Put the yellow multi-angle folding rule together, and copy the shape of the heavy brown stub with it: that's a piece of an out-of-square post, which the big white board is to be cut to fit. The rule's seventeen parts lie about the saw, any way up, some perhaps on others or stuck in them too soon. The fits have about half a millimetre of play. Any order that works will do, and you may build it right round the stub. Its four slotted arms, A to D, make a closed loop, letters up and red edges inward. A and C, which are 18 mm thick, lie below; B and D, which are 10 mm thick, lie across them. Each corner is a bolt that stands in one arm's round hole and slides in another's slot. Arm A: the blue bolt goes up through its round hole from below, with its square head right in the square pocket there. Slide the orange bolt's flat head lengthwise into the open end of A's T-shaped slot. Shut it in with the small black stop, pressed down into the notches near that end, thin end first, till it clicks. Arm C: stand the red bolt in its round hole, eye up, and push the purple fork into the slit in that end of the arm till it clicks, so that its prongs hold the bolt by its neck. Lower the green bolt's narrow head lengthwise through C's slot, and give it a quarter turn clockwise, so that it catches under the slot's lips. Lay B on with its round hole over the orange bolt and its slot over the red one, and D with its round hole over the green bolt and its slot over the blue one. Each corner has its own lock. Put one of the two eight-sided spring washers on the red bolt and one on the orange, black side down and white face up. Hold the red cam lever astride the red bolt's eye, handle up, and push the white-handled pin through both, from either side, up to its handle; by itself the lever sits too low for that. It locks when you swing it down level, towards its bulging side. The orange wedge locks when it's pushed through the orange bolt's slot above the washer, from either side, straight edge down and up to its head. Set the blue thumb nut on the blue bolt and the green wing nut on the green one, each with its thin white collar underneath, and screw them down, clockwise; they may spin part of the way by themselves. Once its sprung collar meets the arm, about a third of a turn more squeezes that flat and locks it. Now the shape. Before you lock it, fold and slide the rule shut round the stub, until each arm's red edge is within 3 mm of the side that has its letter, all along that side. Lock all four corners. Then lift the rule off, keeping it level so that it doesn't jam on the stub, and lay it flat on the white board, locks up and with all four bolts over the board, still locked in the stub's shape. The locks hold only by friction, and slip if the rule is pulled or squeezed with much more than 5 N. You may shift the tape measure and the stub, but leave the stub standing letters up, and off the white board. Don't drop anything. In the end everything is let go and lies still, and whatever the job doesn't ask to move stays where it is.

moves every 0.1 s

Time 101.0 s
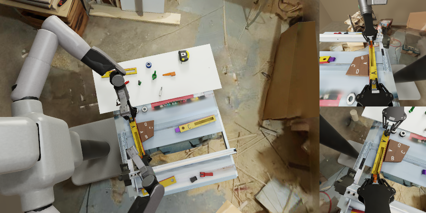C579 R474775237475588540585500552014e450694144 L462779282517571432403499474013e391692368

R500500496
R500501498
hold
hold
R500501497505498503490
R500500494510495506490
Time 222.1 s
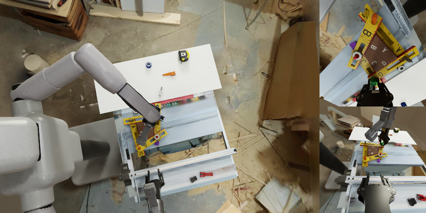C579 R491759219490561579598493518041e431694129 L497777290510598515415501552026e436670325

L497502500500530500500e495502513
L497502500500530501500e495505514
L497502499500529501500
L497502499500529501500
L497502500500530501500e495506513
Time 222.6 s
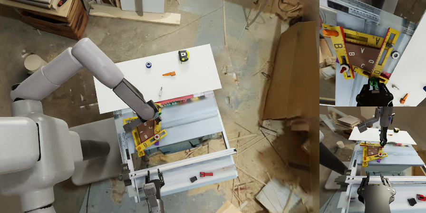C579 R491759219490561579598493518041e431694129 L497777290517598509456499590026e433670330

L497501500500530501500e494510515
L498501497499529501500
L498501497499529501500
L498501499499529500500
L498500501500529500500e496510511
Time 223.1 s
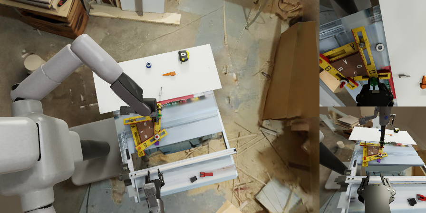C579 R491759219490561579598493518041e431694129 L496777290518598499511499599026e432672335

L498500501500529501500e497513510
L499501497499529501500
L499501498499525501500
L499500499499521501500
L499500499499515500500
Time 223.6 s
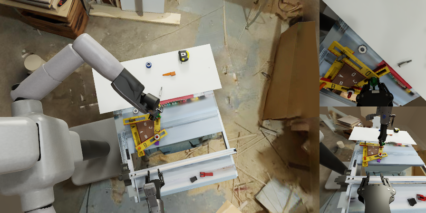C579 R491759219490561579598493518041e431694129 L496777290515598491555499583026e431676338

L499500499499511500500e502491494
L500500499500506500500e502490493
hold
hold
hold
hold
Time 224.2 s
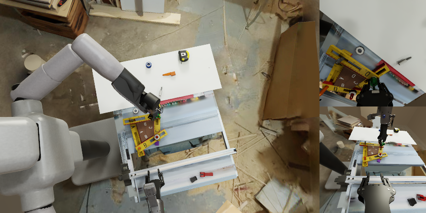C579 R491759219490561579598493518041e431694129 L496777290514598490561500579026e431674336

L500500500500500500514
L500500500500500500513
L500500500500500500509
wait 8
L500497500
L500493500
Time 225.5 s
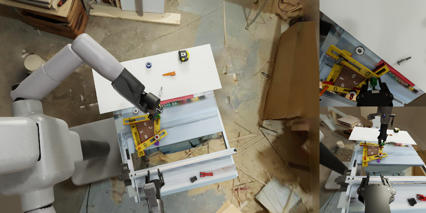C579 R491759219490561579598493518041e431694129 L496777290514599490561499579038e431673336

L500488500
L499485500
L499484499e496484498
L499485499e497483497
L500486501500493499500
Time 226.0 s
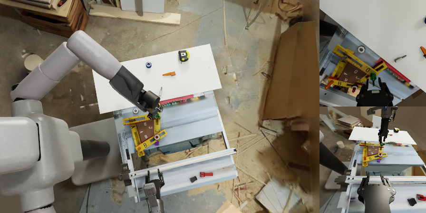C579 R491759219490561579598493518041e431694129 L495770290514598490559500580038e430668336

L500488500500485500500
L500489500500482500500
L501488499500482499500
L500488500500481499500
L500488501501479500500
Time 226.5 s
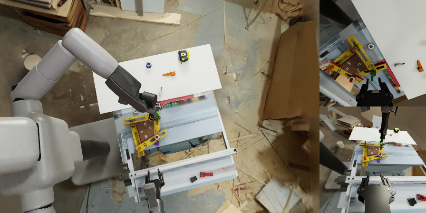C579 R491759219490561579598493518041e431694129 L495765290517598494532501595038e428664335

L501487501501475500500
L502486500501473499500e498494498
L501488500501471499500e499500502
L499490496499470500500
L499493497499470500500
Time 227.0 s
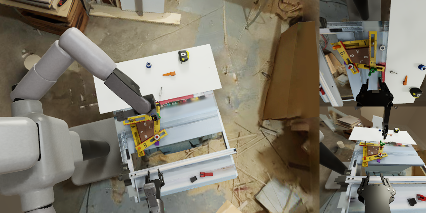C579 R491759219490561579598493518041e431694129 L495759290517599504480500598038e428660333

L501494497500470499500
L500499498501470500500e505504495
L500502497500470500500e507506494
L500508497499469500500
L500511499500469500500
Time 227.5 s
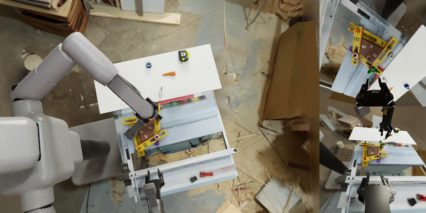C579 R491759219490561579598493518041e431694129 L495760290512598513426500567038e430661330

L500515499500483500500
L501518499500497500500
L501512500
L500505501
hold
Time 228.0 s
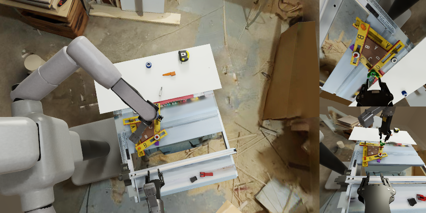C579 R491759219490561579598493518041e431694129 L495765290510598514420500560038e432664328

hold
hold
L500502500500500500526
L500504500500500500526
L500506500501500500516
L500506500
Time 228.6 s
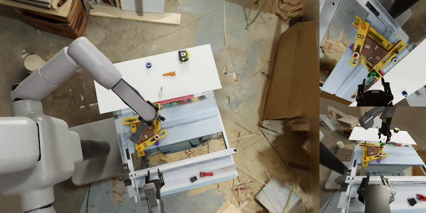C579 R491759219490561579598493518041e431694129 L496767290511598515420500560062e433665328

L500508500
L500509501
L500509501
L500508501
L500505500
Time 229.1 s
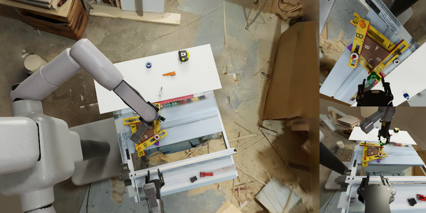C579 R491759219490561579598493518041e431694129 L496770290511598515420499560062e434667327

L500506500
L500507500
L499507501
L500504500
hold
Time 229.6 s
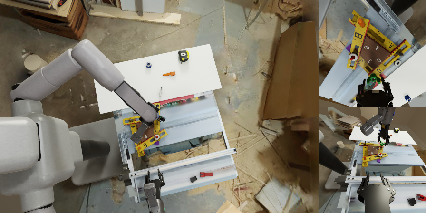C579 R491759219490561579598493518041e431694129 L496773290511598515420499560062e434668327

hold
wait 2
L499500500500500500495
L499500500500500500495
L500500500500500500495
L500500500500500500495
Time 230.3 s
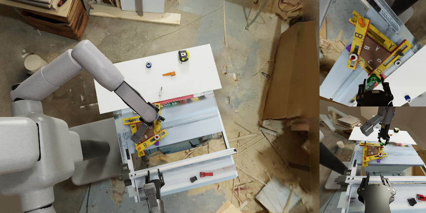C579 R491759219490561579598493518041e431694129 L496773290511598515420499560057e434668327

L500500500500500500495
L500500500500500500495
L500500500500500500495
L500500500500500500495
L500500500500500500495
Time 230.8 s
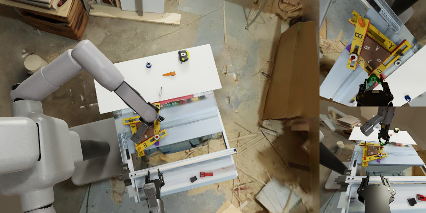C579 R491759219490561579598493518041e431694129 L496773290511598515420499560052e434668327

L500500500500500500495
L500500500500500500495
L500500500500500500509
hold
hold
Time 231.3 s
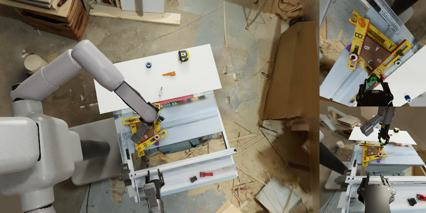C579 R491759219490561579598493518041e431694129 L496773290511598515420499560052e434668327

hold
L500500500500506500500
L499500500500511500500
L499500500500517500500
L499500500500521500500
L498500500500522500500
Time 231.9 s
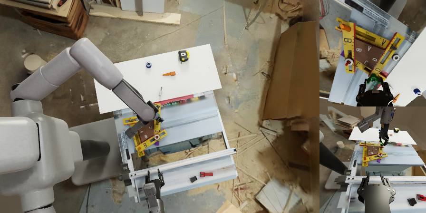C579 R491759219490561579598493518041e431694129 L496773290515598512440500580052e433667329

L498500500500522500500e495506514
L498500500500523501500e495509515
L498500499499522501500
L498500499499522501500
L498500499499522501500
